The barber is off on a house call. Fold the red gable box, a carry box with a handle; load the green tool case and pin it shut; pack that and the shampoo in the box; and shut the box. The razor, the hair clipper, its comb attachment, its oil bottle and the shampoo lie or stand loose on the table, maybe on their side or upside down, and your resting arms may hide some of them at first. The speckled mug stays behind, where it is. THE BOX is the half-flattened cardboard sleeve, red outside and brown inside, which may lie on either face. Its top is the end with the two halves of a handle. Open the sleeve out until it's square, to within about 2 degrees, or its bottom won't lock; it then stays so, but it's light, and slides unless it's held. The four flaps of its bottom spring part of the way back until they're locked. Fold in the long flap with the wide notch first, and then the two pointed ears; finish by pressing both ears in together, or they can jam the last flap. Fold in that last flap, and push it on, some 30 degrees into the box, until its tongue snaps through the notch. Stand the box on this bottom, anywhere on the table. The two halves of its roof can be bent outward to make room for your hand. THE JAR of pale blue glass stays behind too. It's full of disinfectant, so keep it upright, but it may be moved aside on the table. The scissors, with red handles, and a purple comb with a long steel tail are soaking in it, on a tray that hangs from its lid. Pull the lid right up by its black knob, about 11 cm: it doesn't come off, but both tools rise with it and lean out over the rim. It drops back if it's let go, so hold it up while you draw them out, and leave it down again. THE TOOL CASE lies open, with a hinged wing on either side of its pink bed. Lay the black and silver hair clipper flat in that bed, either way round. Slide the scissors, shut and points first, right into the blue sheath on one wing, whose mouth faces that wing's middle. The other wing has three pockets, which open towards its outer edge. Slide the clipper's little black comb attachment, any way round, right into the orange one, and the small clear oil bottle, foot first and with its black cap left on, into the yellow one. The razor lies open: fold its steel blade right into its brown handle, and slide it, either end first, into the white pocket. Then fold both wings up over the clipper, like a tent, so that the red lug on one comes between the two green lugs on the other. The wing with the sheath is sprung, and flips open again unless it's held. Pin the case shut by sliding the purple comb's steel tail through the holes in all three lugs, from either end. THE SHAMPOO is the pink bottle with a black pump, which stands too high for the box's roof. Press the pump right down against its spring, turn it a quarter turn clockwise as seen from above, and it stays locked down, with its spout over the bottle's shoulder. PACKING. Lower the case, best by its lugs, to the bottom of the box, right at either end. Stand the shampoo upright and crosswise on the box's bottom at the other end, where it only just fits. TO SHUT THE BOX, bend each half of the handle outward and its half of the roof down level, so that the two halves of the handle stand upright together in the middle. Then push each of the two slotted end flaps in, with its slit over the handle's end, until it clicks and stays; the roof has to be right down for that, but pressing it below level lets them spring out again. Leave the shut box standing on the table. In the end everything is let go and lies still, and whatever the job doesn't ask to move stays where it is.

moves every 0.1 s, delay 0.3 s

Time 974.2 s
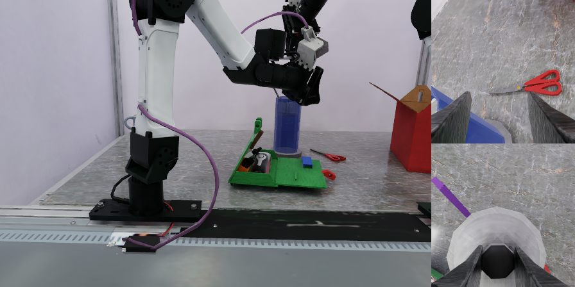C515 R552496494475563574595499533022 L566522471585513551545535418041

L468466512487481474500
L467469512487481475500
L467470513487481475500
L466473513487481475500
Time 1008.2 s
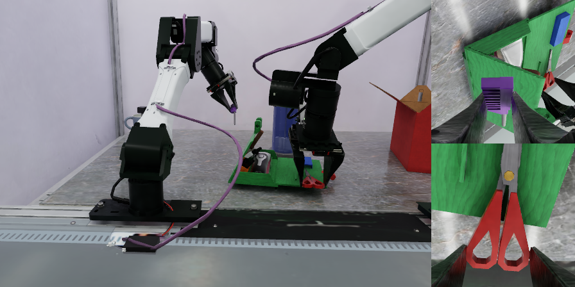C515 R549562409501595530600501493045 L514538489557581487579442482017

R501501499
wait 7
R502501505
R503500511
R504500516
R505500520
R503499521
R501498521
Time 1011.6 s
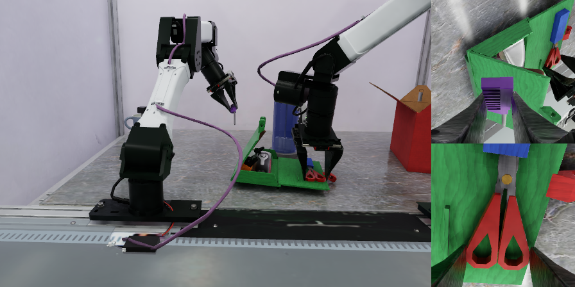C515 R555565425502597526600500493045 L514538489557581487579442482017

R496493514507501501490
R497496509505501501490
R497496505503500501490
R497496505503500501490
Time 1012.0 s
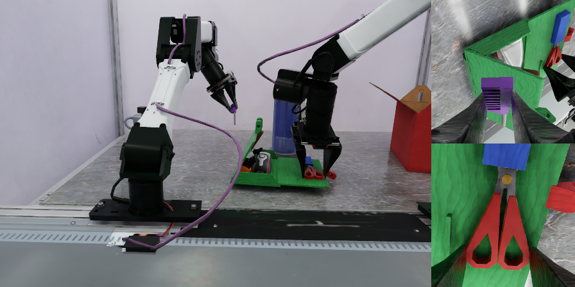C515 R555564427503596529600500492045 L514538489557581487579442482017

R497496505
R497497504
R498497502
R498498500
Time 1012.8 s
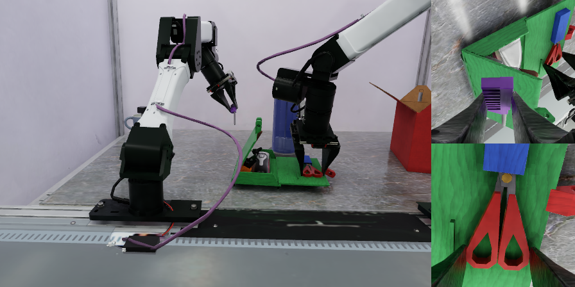C515 R554564430503594533600500492045 L514538489557581487579442482017

R499499498
R499499498
R499499498
R499499498
R499499498
R499499498
R499498499
R499497499
R499497499
R500496499
R500497501
R500497502
R500498504
R501498506
R501499506
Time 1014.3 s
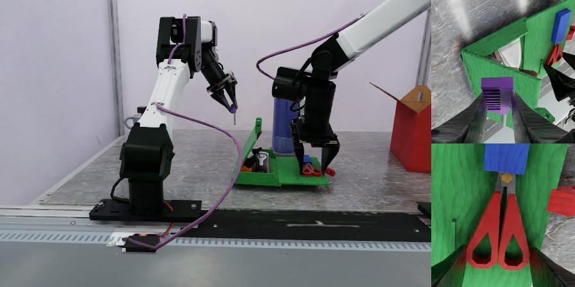C515 R554563430503594533600500492045 L514538489557581487579442482017

R502499507
R501500505
R501501503
R501501502
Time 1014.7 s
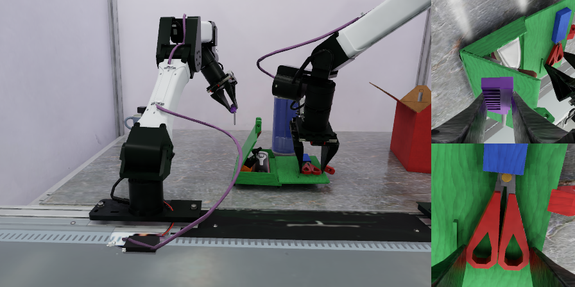C515 R554562431502594533600500492045 L514538489557581487579442482017

R501502501
R501502501
R501502501
R501502500
hold
R501502499
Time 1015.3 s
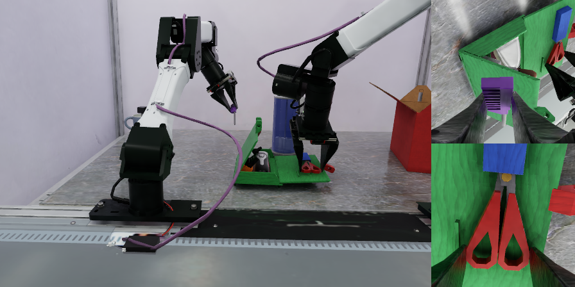C515 R554562432502594533600501492045 L514538489557581487579442482017

R500502498
R500502498
R500502498
R500502498
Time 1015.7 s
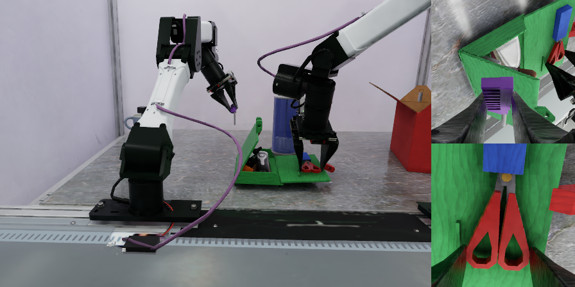C515 R555562432502594533600501492045 L514538489557581487579442482017

R500502498
R500502498
R500501498
R500501498
R500501498
R500501498
R500501498
R501501499
R501501499
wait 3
R501501499500498499508
R501501499500496499500
R502501499500494499500
R502501498500493500500
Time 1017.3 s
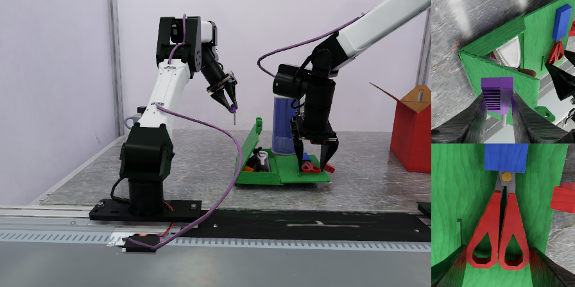C515 R554562432502595533600501492045 L514538489557581487579442482017

R502502498500493500500
R502502498500493501500
R502502500501495501500
R502502502501497501500
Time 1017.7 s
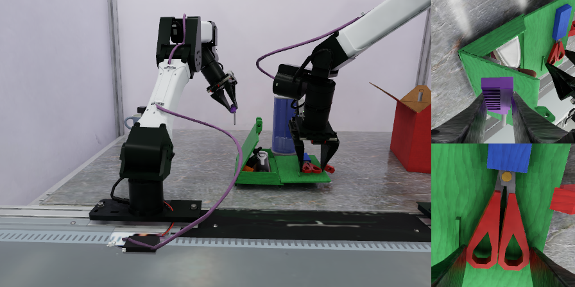C515 R555562432501595532600500498046 L514538489557581487579442482017

R501500504
R501500505
R501500507
R500500508
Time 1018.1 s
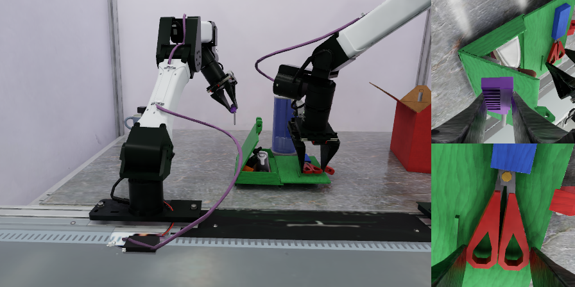C515 R555563432501595532600499502046 L514538489557581487579442482017

R500500507
R500500506
R500500505
R500500505
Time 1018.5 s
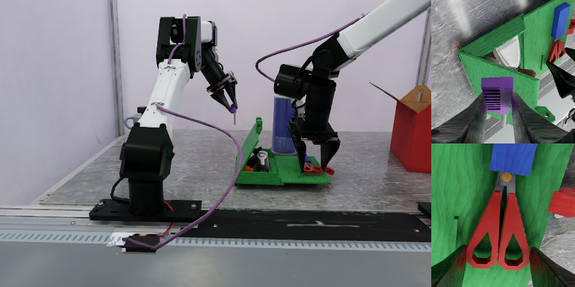C515 R555563433500595531600499503046 L514538489557581487579442482017

R500500505
R500500505
R500500504
R501500502
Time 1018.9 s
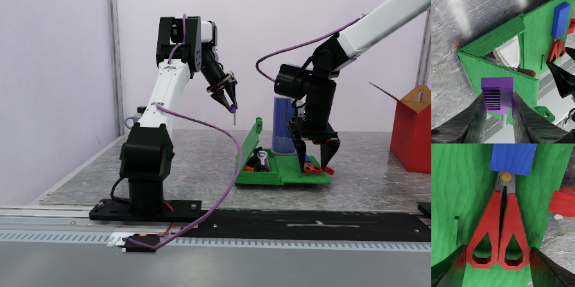C515 R555563433499595531600500503046 L514538489557581487579442482017

hold
hold
hold
hold
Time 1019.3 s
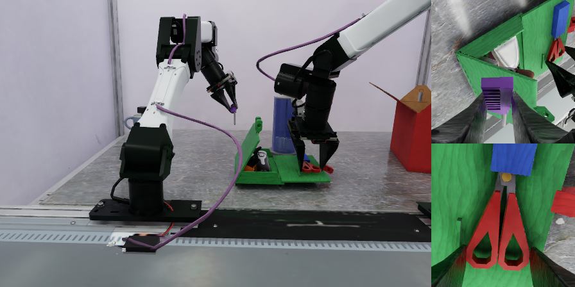C515 R555563434498595532600501502046 L514538489557581487579442482017

hold
hold
hold
hold
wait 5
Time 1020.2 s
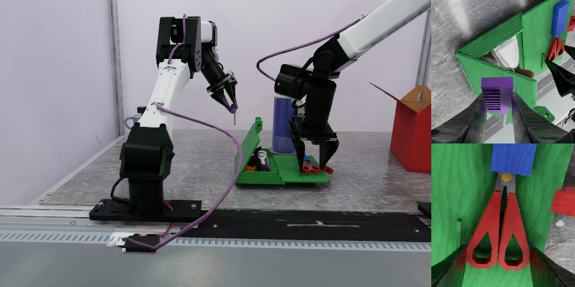C515 R555563434498595533600501502046 L514538489557581487579442482017

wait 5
R501501498498499499500
R501501498497499499500
R500501497496499500500
R499501497495499500500
R498501497494499501500
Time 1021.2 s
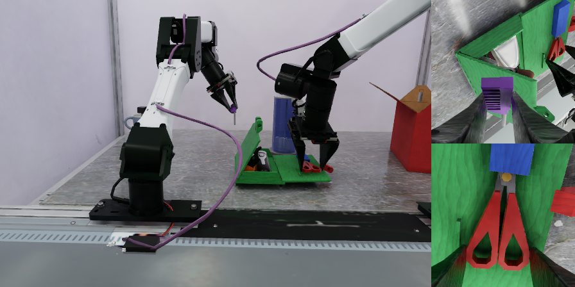C515 R555563434499594533600501502046 L514538489557581487579442482017

R497502498493499501500
R496501498493499502500
R496501498494500502500
R496501500495500501500
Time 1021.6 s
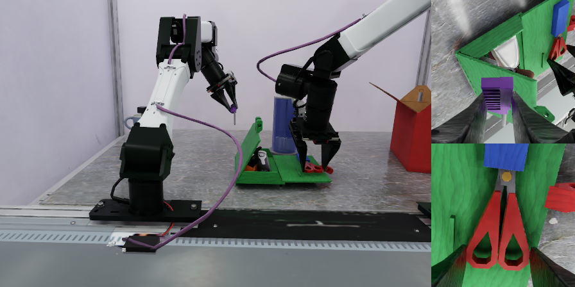C515 R556563434500595532600499503046 L514538489557581487579442482017

R495501502495500501500
R495501503495500501500
R495502505496500501500
R495503506496501501500
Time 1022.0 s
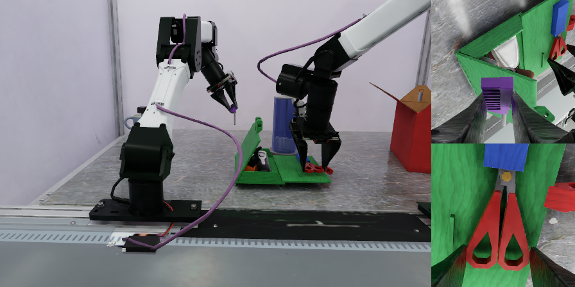C515 R556563434499595530600500504046 L514538489557581487579442482017

R495503508497501501500
R495503507497501501500
R495504505497501501500
R494504504497501501500
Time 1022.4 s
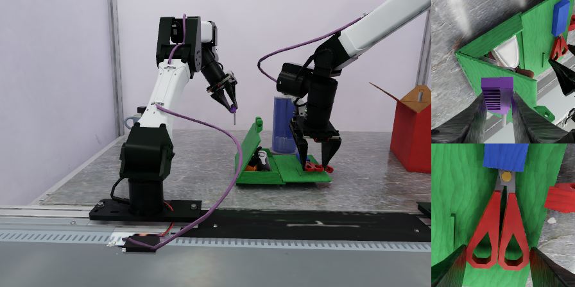C515 R557562434499596529600500504046 L514538489557581487579442482017

R494504504497501501500
R494504504497501501500
R494504504497501501500
R494504503497501501500
R494501501
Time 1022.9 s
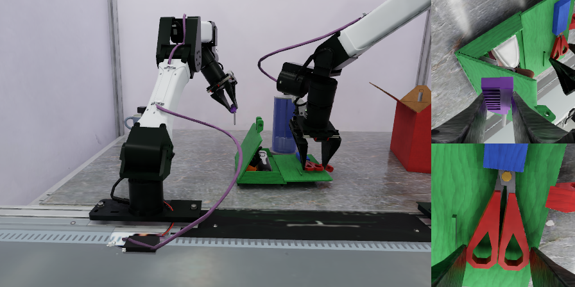C515 R557562435499596529600500504046 L514538489557581487579442482017

R495501499
R496500499
R496500499
R496500499
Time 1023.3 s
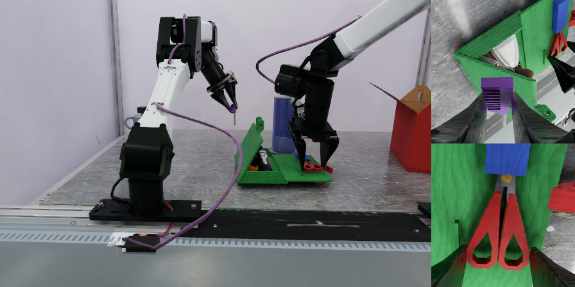C515 R556563436500596527600499503046 L514538489557581487579442482017

R497501499
hold
hold
R499501499500499500514
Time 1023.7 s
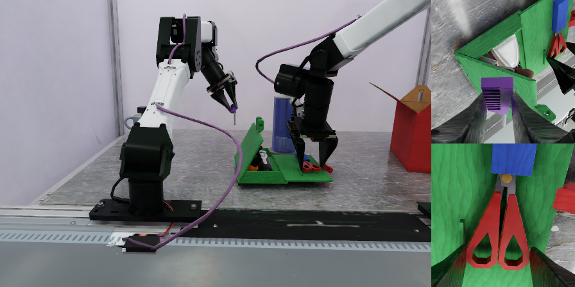C515 R556563436499596526600501503046 L514538489557581487579442482017

R499501499500499500505
hold
R502500499500500499494
R503500499
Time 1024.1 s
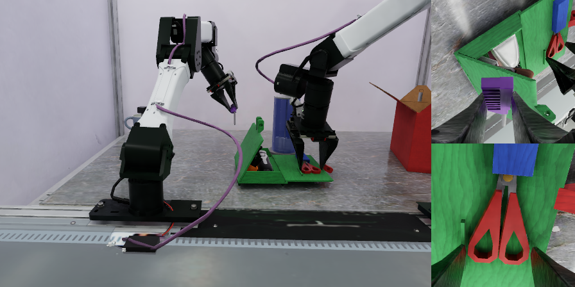C515 R555563436498596526600501503052 L514538489557581487579442482017

R503500499
R503500499
R504499499
R505498499
R505498499
R504498499
R503498499
R503498499
R503498499
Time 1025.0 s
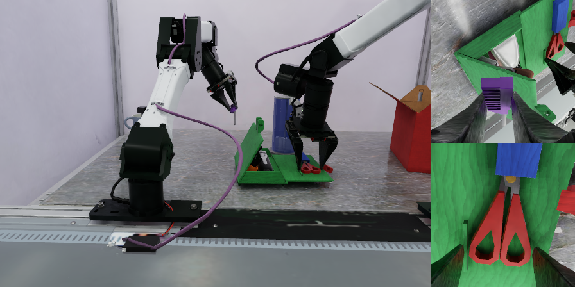C515 R555563436498596526600501503050 L514538489557581487579442482017

R502498500
R502498500
R501498500
R501498500
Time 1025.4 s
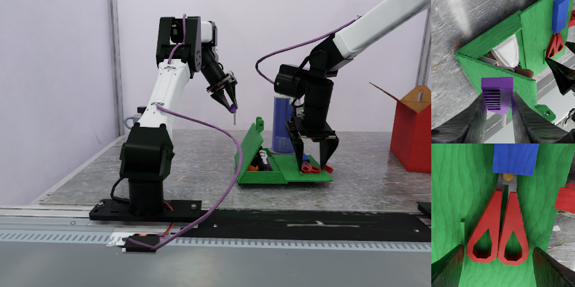C515 R556563436499597526600501503050 L514538489557581487579442482017

R501498501
R500498501
hold
hold
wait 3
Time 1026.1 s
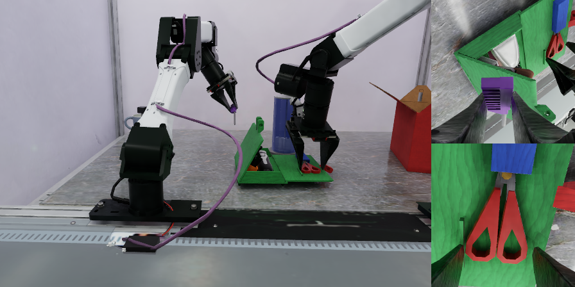C515 R556563436498597526600501503050 L514538489557581487579442482017

hold
R500500493
R501500487
R501500482
R501501480
R500502482
R501505486495502499466
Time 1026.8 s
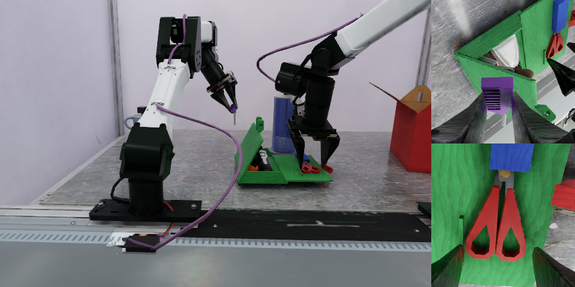C515 R556562435498596527600501504050 L514538489557581487579442482017

R501507488491504499466
R501508488487504499476
R499508488484505499500
R496509488482505499500
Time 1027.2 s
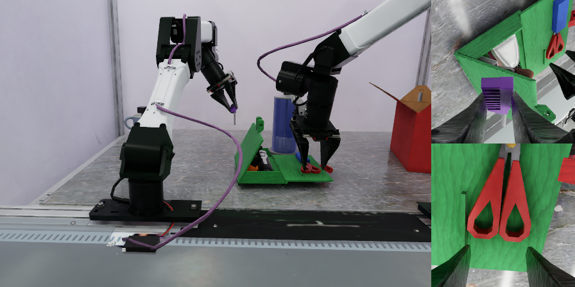C515 R556561431498596526600501504029 L514538489557581487579442482017

R495510490481506499500
R496509491485505499500
R497508492489504500500
R497507495493503500500
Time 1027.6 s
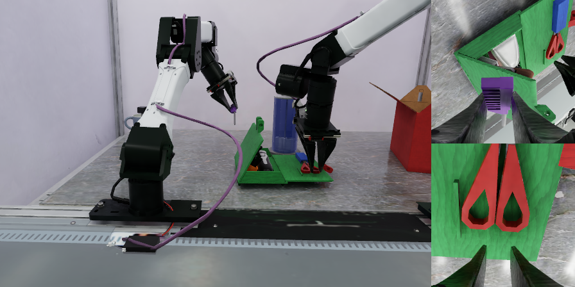C515 R556562429499599516600500502017 L514538489557581487579442482017

R496506497494502500500
R497506498495502500500
R497506499495502500500
R497506499496502500500
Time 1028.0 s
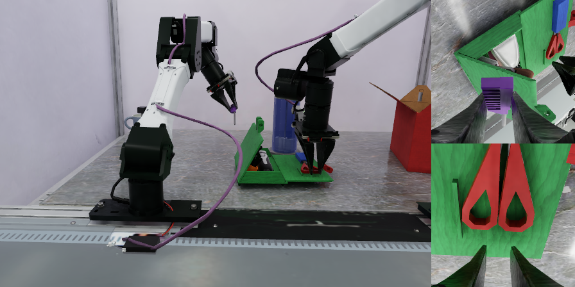C515 R556563428499600510600501500017 L514538489557581487579442482017

R496506499496502500500
R496506498496502500500
R497505499496502500500
R498503499497502500500
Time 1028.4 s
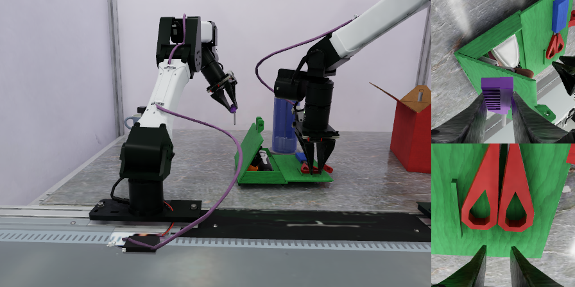C515 R556563428499600509600501500017 L514538489557581487579442482017

hold
hold
hold
hold
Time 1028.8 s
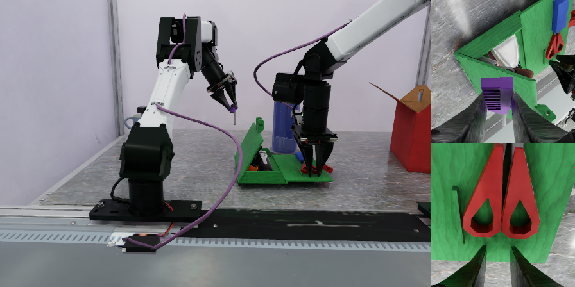C515 R555565428500600506600500499017 L514538489557581487579442482017

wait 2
R500500503
R500500505
R500500507
R501500509
R502500509
